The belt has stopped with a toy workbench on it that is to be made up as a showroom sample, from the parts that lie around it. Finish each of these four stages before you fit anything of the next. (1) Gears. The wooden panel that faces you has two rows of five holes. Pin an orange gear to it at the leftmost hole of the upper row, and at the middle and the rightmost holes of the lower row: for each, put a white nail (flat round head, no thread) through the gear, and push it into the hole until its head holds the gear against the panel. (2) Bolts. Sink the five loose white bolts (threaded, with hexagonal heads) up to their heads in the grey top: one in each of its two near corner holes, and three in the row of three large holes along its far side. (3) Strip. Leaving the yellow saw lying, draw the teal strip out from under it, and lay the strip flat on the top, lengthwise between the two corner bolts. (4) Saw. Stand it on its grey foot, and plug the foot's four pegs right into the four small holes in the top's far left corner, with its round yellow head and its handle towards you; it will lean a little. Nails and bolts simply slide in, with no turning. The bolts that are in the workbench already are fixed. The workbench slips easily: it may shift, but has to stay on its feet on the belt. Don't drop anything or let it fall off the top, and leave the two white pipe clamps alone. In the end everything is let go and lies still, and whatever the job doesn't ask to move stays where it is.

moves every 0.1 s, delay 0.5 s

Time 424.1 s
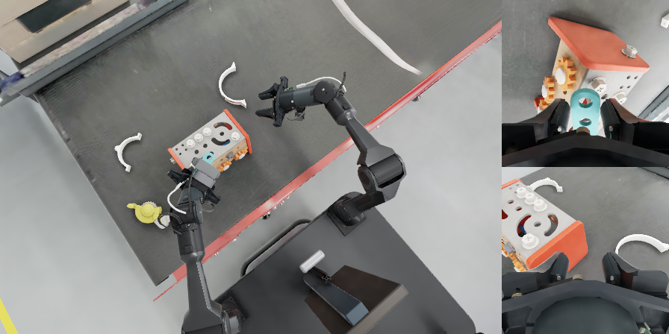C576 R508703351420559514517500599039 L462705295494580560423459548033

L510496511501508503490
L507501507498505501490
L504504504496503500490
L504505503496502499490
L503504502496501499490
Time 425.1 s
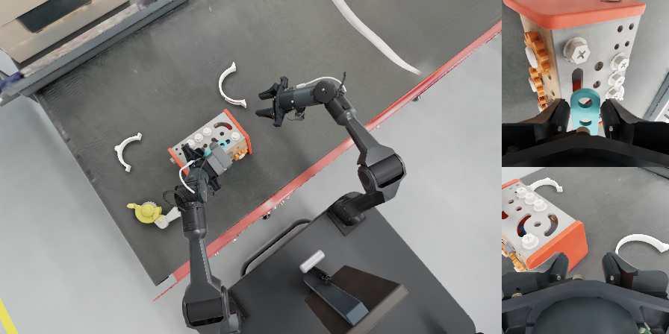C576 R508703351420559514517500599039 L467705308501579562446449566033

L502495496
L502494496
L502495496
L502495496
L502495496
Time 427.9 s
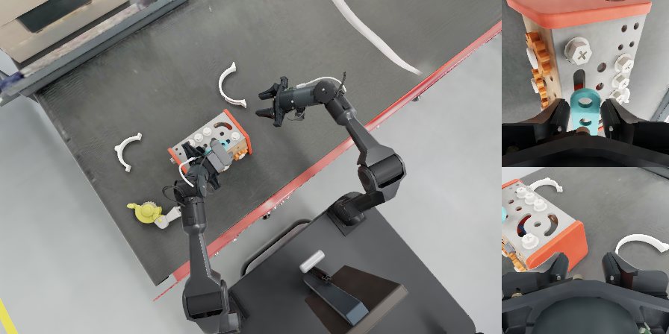C576 R508703351420559514517500599039 L467706308502581559446452569033

L498513506495499500490
L499512504496499500490
L499511504496500500490
L498511504497500500490
L498512504497500501490
L498510503
L498507502
L499505501
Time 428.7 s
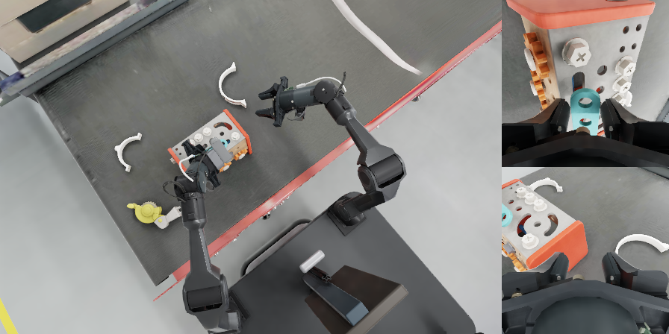C576 R508703351420559514517500599039 L467708310502583556445454570033

L500504501
L500504501
L500504501
L500504500
L500505500
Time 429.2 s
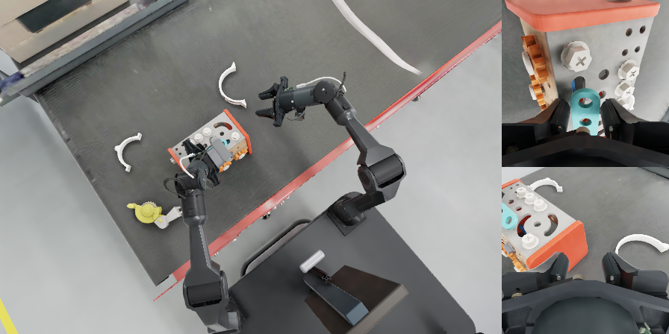C576 R508703351420559514517500599039 L466710311502584554446455571033

L500504500
L500504500
L500504500
L500504500
L499504500
L500503500
L500502500
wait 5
L500500500500500500514
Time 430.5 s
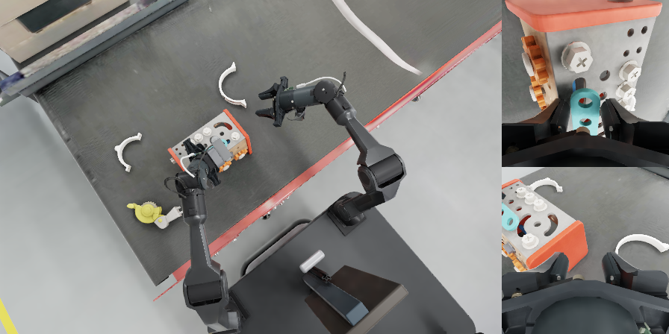C576 R508703351420559514517500599039 L467711311502584554446456571033

L500500500500500500512
L500500500500500500511
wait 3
L501490495503500500500
L502480489507500500500
L492474481506500501500
L481471477504499503500
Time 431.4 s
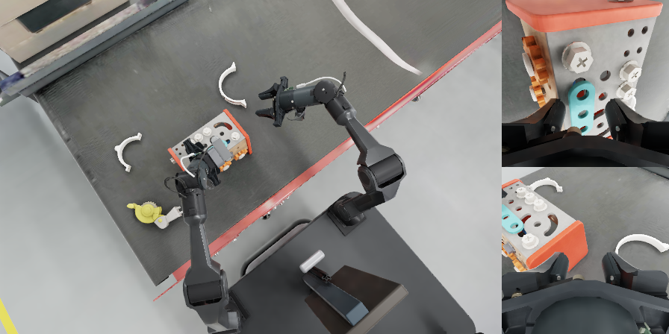C576 R508703351420559514517500599039 L467711311502584554446456571043

L477475478502499503500
L472487474498499503506
L469495470495499503506
L467500468493500502500
L477502476495500501500
L477509478495500501500
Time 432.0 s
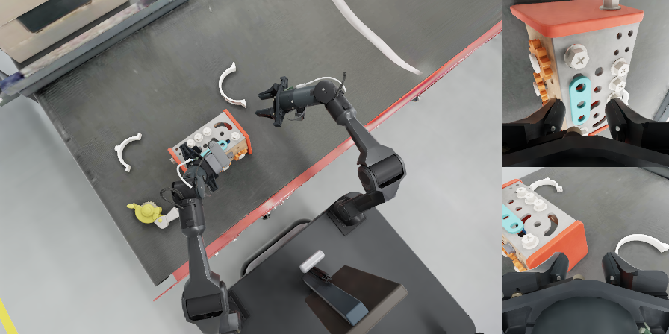C576 R508703351420559514517500599039 L464704306500582557446451569043

L475515478494500501500
L472519477494500501500
L477516481495499500500
L484518483495500499507
L488518486495500498507
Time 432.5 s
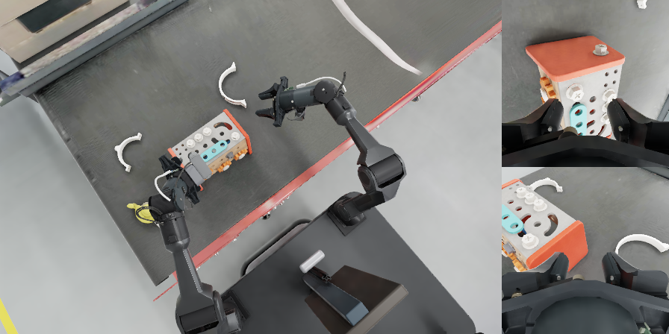C576 R508703351420559514517500599039 L452700295495584553447453570047

L491519487495501498500
L493518489495501498500
L494516490496501498500
L495514491496500498500
L496513492497500498500
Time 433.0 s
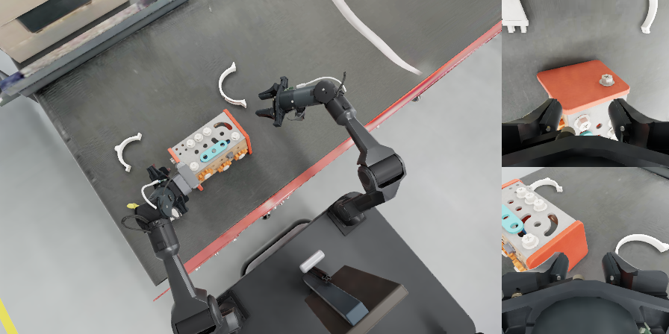C576 R508703351420559514517500599039 L443705288493588548447456573051

L497513493497500498500
L497513493497501498500
L496512493497501498500
L497510495498500498500
L499509496498500498500
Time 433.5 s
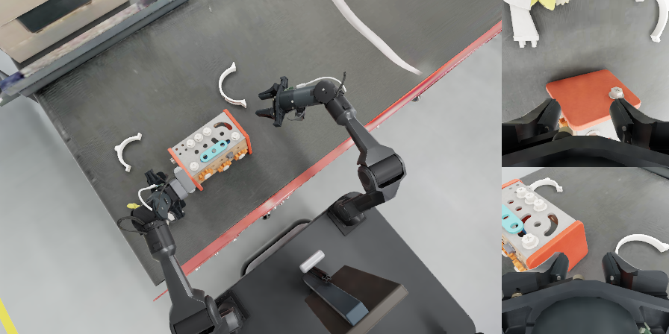C576 R508703351420559514517500599039 L440709284493590543447460575053

L501508497498500497500
L501507498
L501507498
L501507498
L501507498
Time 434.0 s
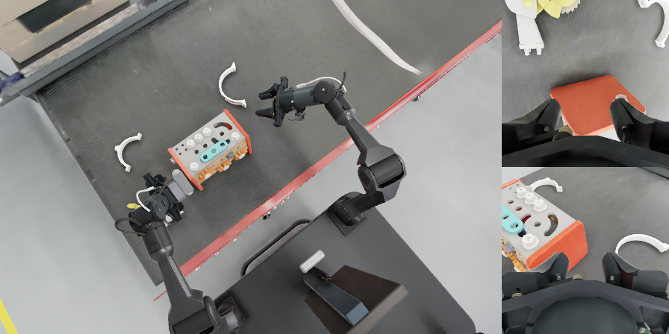C576 R508703351420559514517500599039 L438711282494591541447462576053

L501507498
L501507498
L501507498
L501506498
L501504499
L501502499
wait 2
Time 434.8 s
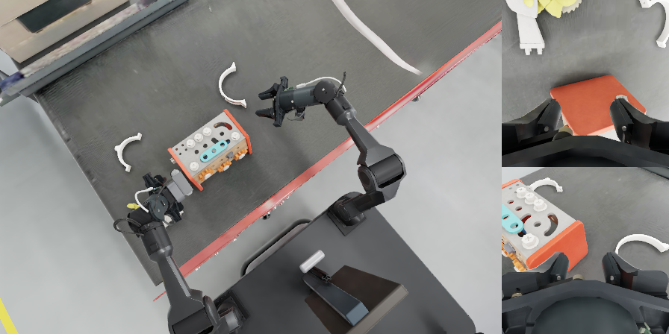C576 R508703351420559514517500599039 L438712282495591541446462576053

L497513492497500499500
L493525484493501498500
L490533478491501497500
L491525484493501498500
L492527485494500497505
L492531484493500497505
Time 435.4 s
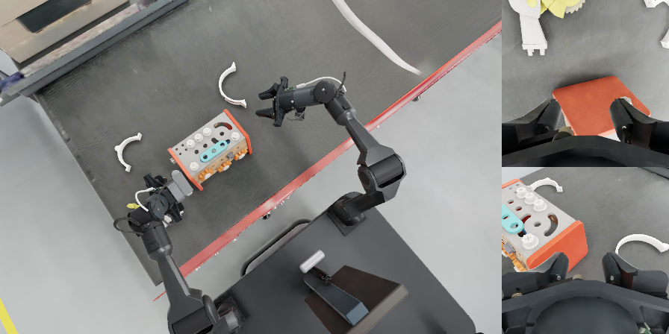C576 R508703351420559514517500599039 L438714281496592540446464576053

L492535482493500497500
L493529486494500498500
L494525488496501498500
L496522490496501498500
L497521490496501498500
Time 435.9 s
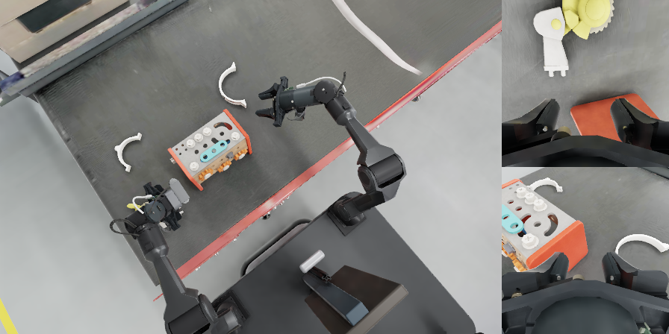C576 R508703351420559514517500599039 L435724274500595530445475580055

L498518491497500498500
L499515492497500498500
L499513493497500498500
L500512494497500498500
L500511494
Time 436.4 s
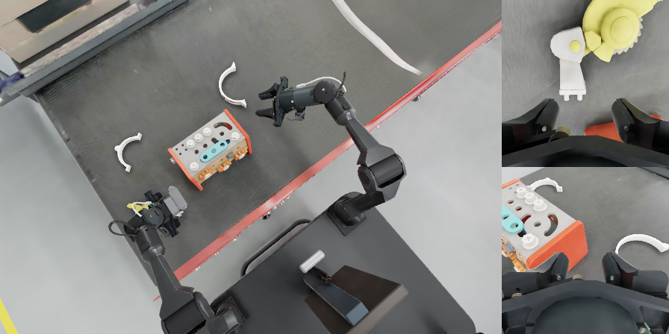C576 R508703351420559514517500599039 L433735268503597523445482582056

L500511494
L500511493498501498500
L501509495
L502506496
L502504497
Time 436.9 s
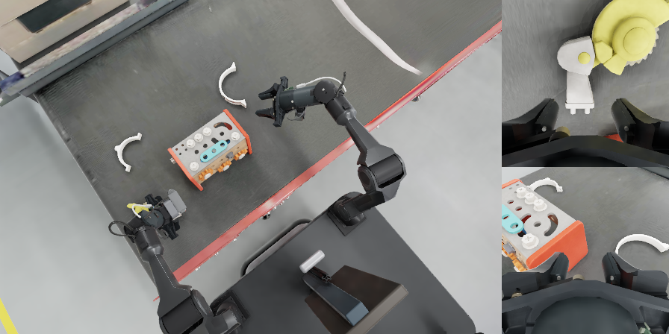C576 R508703351420559514517500599039 L432740266505598521444485582056

L502503497
L502503497
L503503497
L503503497
L503503498
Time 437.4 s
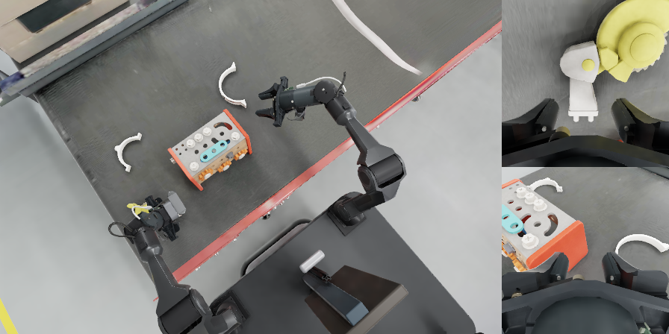C576 R508703351420559514517500599039 L431742264506598520445486582056

L502502498
L502502498
L502502498
L502502498
L502502498
L502502498
L502502498
L502501499
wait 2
L501506501
L502511502
L501513503
L500512503
L500508503
L501507503
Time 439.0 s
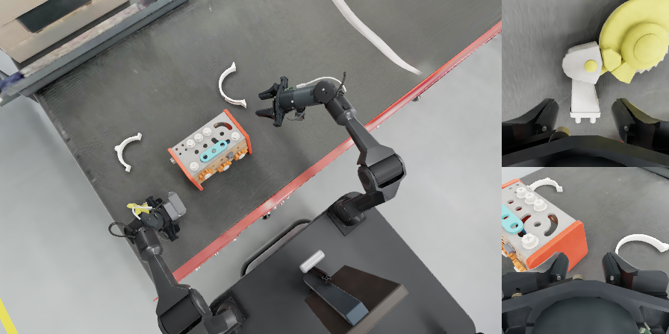C576 R508703351420559514517500599039 L431743264506598519445487582056

L501507503
L502508504
L502508504
L502505503
L502502503
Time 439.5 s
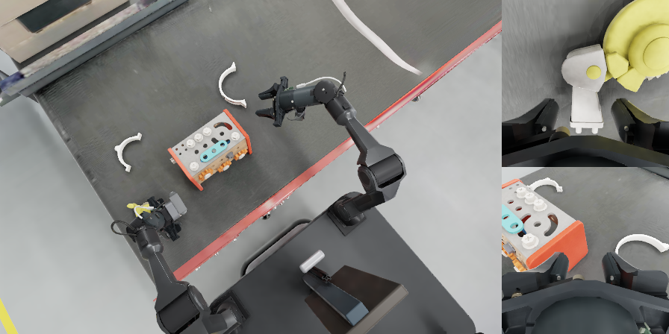C576 R508703351420559514517500599039 L431747264507598519444488582056

L502500502
L502499502
L502499502
L501499502
L501499502
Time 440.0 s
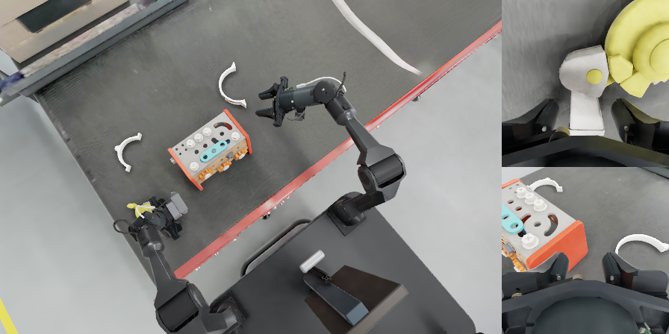C576 R508703351420559514517500599039 L431750265507598519444488582056

L502499502
L502499502
L502499502
L501499502
L501499502
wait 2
L501499501501500500460
L501499501501500500460
L500500501501500500460
L500500500501500500464
L500499500501500500464
L500500500500500501464
R497498497506495499500 L500487497500499500490
R495495494512490498500 L500475494
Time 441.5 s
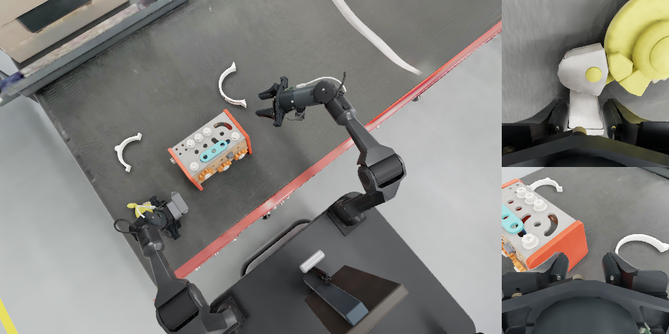C576 R508703351420559514517500599039 L432750265507598519444488582037

R493493491518486498500 L503470494501493497490
R491491489520484497500 L505468496503487495490
R491489487521483497500 L507472498503481493490
R491487487522483498500 L509476499503478491490
R492486487522483498500 L510478500503476490490
R492486486522483498500 L511479501503476489490
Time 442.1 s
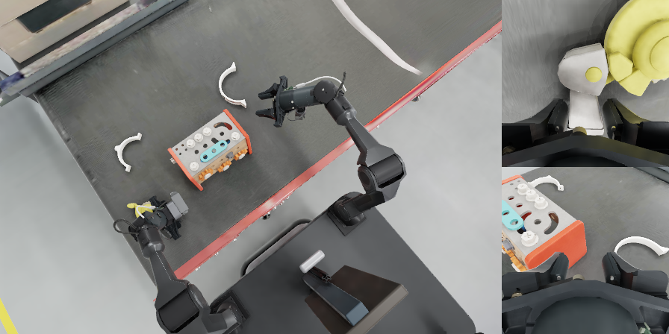C576 R508703351420559514512494599039 L432748265508598519444488582037

R492485486522483498500 L512481501503476488490
R492485485522483498500 L513482500503476487490
R492486485522483498500 L513482500503476487490
R493486486523483498500 L513482501502476486490
R493486486523483499500 L512482502502477486490
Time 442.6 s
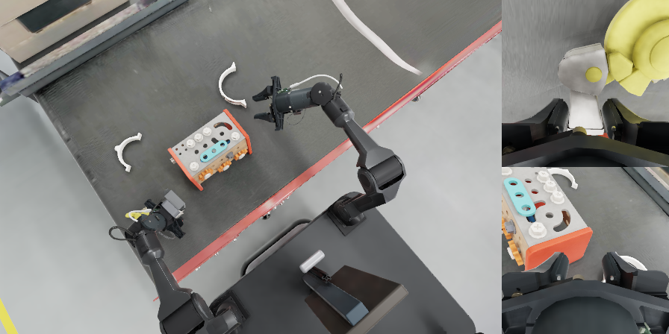C576 R505701348420558511491469595039 L436739265511596525425492565037

R493486486523483499500 L512483502502477486490
R493486486523483499500 L512482502502477485490
R493486486523483499500 L513482503502477485490
R494486486523483499500 L512482504502477484490
R494486486523483499500 L512483504501478484490
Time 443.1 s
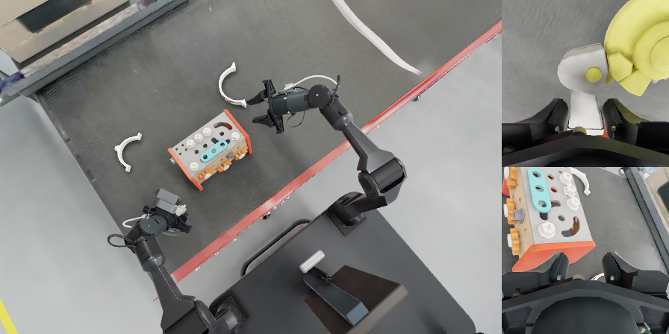C576 R502697343419558509470446579039 L441733266516593532407503538037

R494486486523483499500 L512483505501478483490
R494486487523484499500 L512482505501478483490
R494486487523484500500 L512482506501478483490
R494486487523484500500 L512481506501479483490
R495486487524484500500 L512482506501479482490
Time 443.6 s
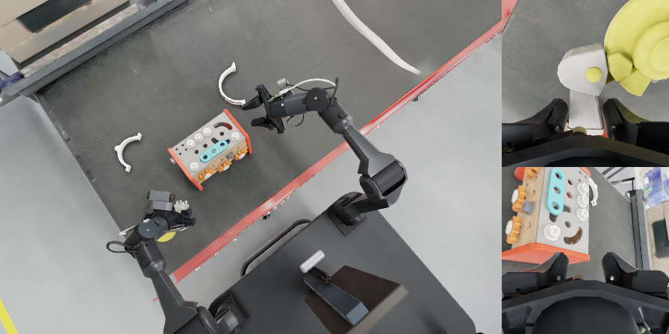C576 R499694338418557506454428552039 L445728268521590539402519508037

R495486487524484500500 L512482507501479481490
R495486487524484500500 L512482508501480481490
R495486487523484501500 L511481508501480481490
R495486488522485501500 L510481508501482482490
R496487489520487501500 L509483507501484483490
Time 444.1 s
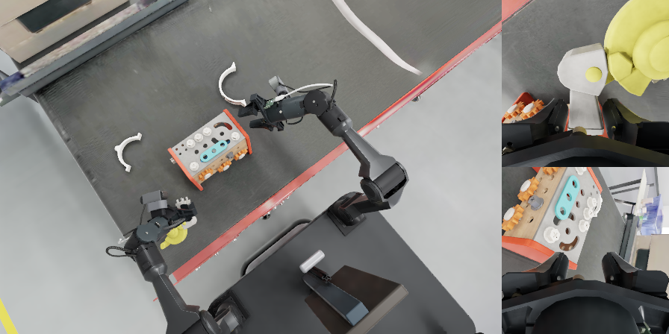C576 R497691334418557504445419520039 L449723270526586545410538480037

R496488491517489501500 L509484507501486485490
R498490494512493501500 L506487505502491490490
R498490495511494501500 L506487505502492490490
R498490495512493501500 L506487505502492490490
R497489494514492502500 L507486506502490488490
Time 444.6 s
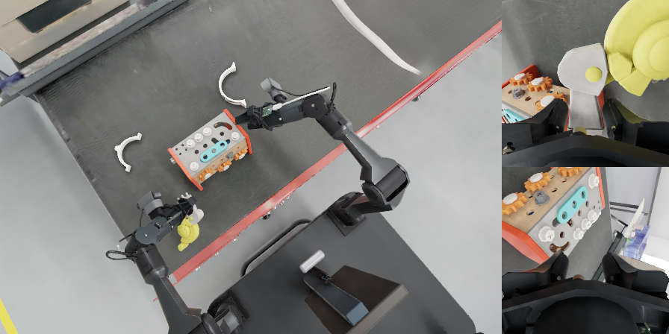C576 R495688329417556501444418485039 L452718273530580552428555457037

R497490494513492502500 L506486506501491488490
R497491496509495502500 L505488504502494491490
R498492498506498502500 L504490503502497494490
R499492499504499502500 L503491503503498497490
R499493499503499502500 L503492503502499497490
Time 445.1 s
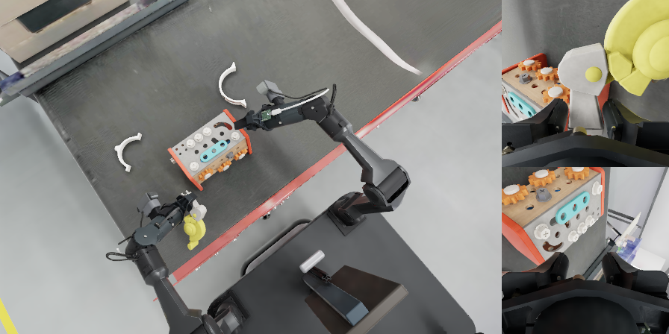C576 R495687326417556500447422468039 L453715274532577555441562448037

R498494500503500501500 L502492502502499497490
R498494500503500501500 L502492502502499497490
R498493500 L502492502502499497490
R499493500 L502492503503499497490
R499494501 L502492502502499498490
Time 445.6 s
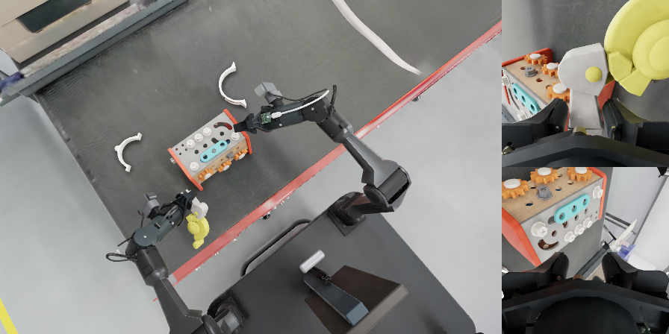C576 R494686325417556499449424460039 L454714275533575557449565444037

R499494501 L502492502502499498490
R499494500 L503492502502500497490
R498494500 L502492502502500498490
R499494500 L502492502503500498490
R499494501 L502492503503499498490
R497491496508496502500 L504488505502494492490
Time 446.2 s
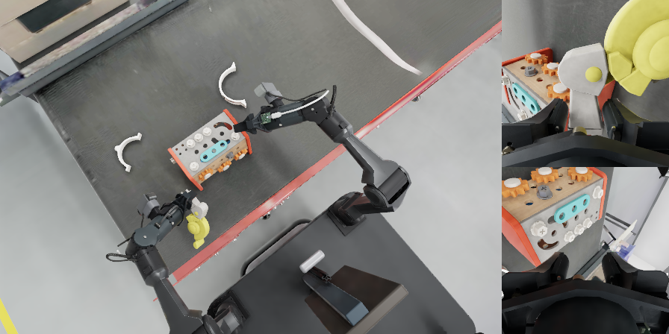C576 R494686325417556499449425459039 L454714275533575557449565443037

R496489493515491502500 L507483508501489486490
R496487489521487502500 L508480510501484481490
R496485488523485502500 L508477512501483479490
R496485488523485503500 L508476513501483478490
R496485488523485503500 L507475514501483478490
R496486488524485503500 L507474515502484478490
R496486488524485503500 L508474515502484477490
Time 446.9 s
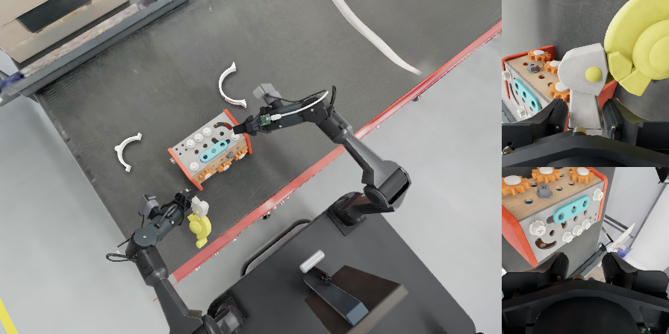C576 R494685323417556498452427451039 L455713276534574558458567439037

R496486488523486503500 L507475516501485477490
R496486488523486503500 L507475516501485477490
R496486488523486503500 L506475517501485476490
R496486488523486504500 L505476517501485476490
R497486489523486504500 L504476518500485475490
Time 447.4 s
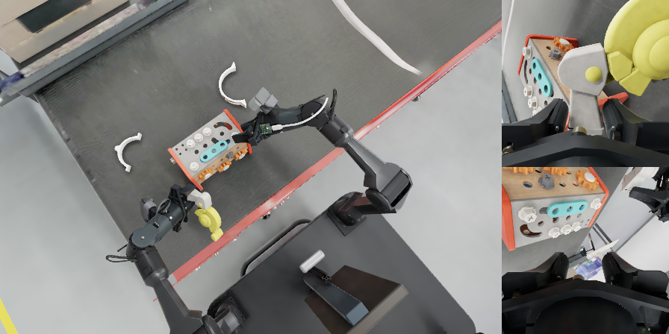C576 R492682318417555496467445424039 L457708279538567564491571431037

R497486489523486504500 L504477518500486475490
R497486489523486504500 L504477518500486474490
R497486489523486504500 L504477518500487474490
R497486489523487505500 L504476519500487474490
R497486489523487505500 L504475519500487474490
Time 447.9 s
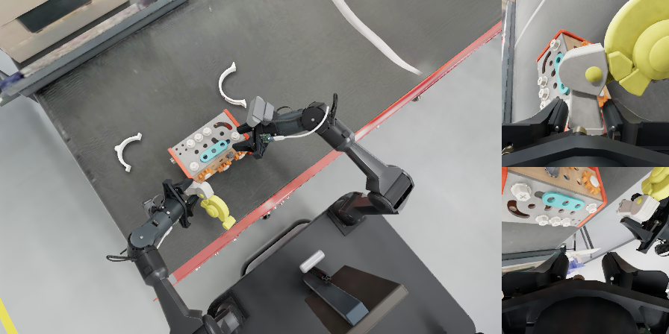C576 R491679313417555493487468406039 L459702284540559570525567430037

R497486489523487505500 L503475518500488473490
R496486489522487505500 L503475518500488473490
R496486489522487505500 L503476518500489473490
R497486489522487505500 L503475518500489473490
R497486490522487505500 L503475518500490472490
